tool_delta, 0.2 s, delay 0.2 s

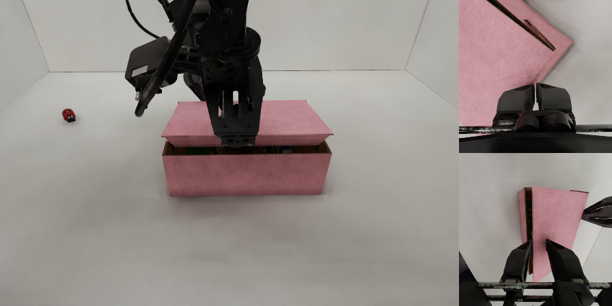R 7 207 332, -1 93 37, -1 -37 93, 27. L -43 236 489, 28 89 -35, -52 45 73, 0. Camera 320, -1 60 80, 100 1 0

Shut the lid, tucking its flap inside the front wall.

R501497505500500500499 L503498504501502500500
